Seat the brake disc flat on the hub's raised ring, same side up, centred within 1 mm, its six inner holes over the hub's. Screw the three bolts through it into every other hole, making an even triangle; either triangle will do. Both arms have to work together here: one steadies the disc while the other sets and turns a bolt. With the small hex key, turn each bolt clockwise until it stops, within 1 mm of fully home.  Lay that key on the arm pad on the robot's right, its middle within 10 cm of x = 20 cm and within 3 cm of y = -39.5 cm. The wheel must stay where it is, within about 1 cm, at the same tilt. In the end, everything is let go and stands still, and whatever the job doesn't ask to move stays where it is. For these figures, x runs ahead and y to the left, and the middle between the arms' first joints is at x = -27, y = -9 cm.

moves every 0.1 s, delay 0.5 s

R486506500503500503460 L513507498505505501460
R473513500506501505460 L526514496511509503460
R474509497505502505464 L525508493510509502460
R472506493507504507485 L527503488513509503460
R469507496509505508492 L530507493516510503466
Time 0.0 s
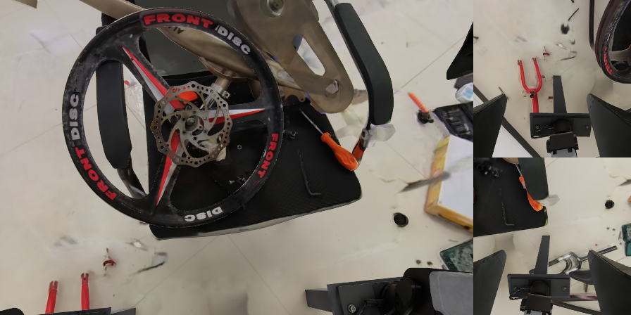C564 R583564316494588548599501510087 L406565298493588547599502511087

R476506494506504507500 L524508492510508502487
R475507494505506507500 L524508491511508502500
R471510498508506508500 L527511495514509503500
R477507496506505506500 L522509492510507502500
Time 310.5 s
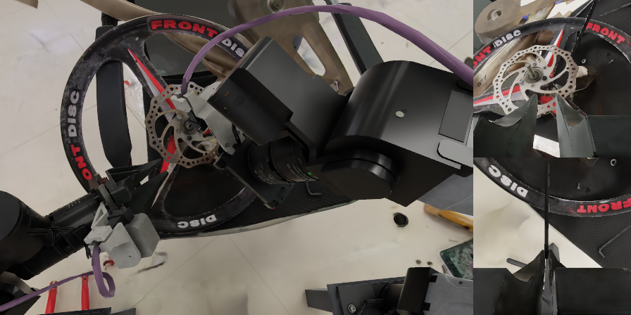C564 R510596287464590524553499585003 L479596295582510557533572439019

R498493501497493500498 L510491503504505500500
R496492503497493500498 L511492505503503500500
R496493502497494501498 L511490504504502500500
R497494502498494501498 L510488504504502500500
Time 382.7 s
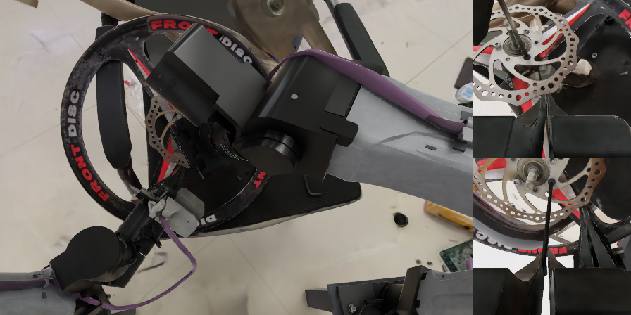C564 R483594301466582545547557433003 L481614303548504588574552458001

R502492499
R502492499
R501492500
R501492500
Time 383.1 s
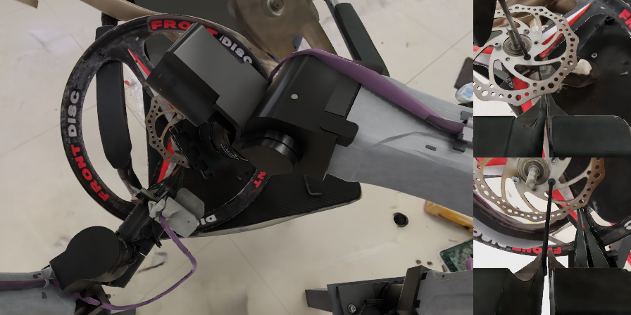C564 R483594300466582545551557436003 L481614303548504588574552458001

R501493500
R500495500
R500498500
hold
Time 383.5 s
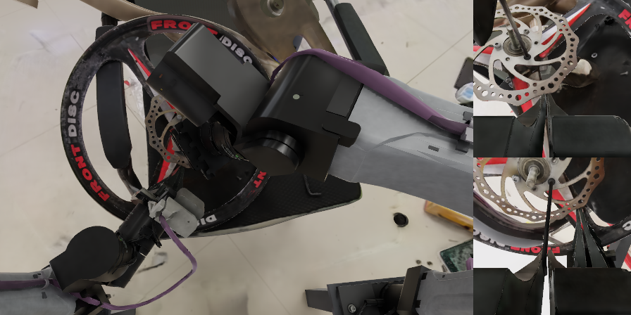C564 R483594300465582546552557436003 L481614303548504588574552458001

hold
R501501499503493496498
R502503498506487492498
R502503495508481489498
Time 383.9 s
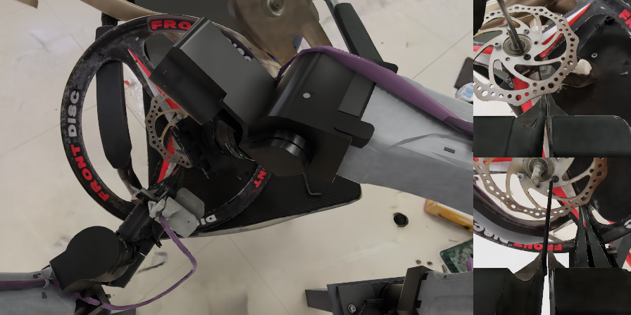C564 R483592300464581546551558437003 L481614303548504588574552458001

R501503494509479488498
R502504494509477487498
R502505494509477487498
R502504495509476487498
R502504495509476486498
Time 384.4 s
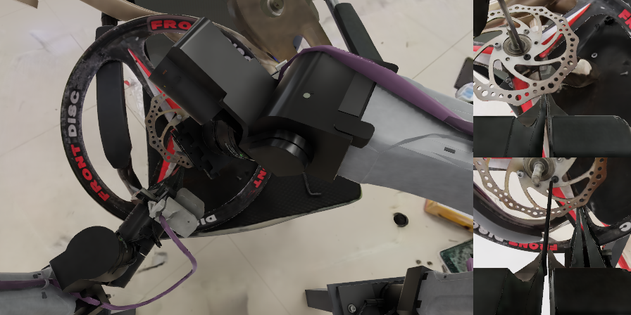C564 R484593299464581546560558445003 L481614303548504588574552458001

R502503496509476486498
R501502497510476487498
R499501499510476488498
R499501499510476488498
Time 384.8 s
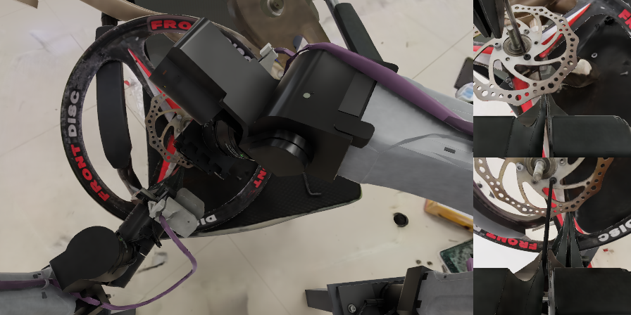C564 R486594298464581546577554464003 L481614303548504588574552458001

R499500500510476488498
R499500500510476487498
R499500501510476487498
R499500502509476487498
